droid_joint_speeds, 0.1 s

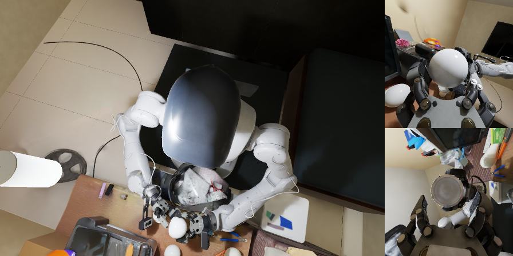R joints -79 -52 59 -108 55 0 29, 395 -22 225, 47 87 17, -24 30 -92, 106. L joints 69 -58 -47 -95 43 -34 18, 405 -4 234, 40 -87 30, -90 -31 30, 88. Camera 242 15 1123, -30 -10 -95, -30 95 0

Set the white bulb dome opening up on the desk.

[0.16, -0.16, -0.10, 0.10, -0.08, 0.09, -0.10, 0.12, 0.00, 0.00, 0.00, 0.00, 0.00, 0.00, 0.00, 0.50]
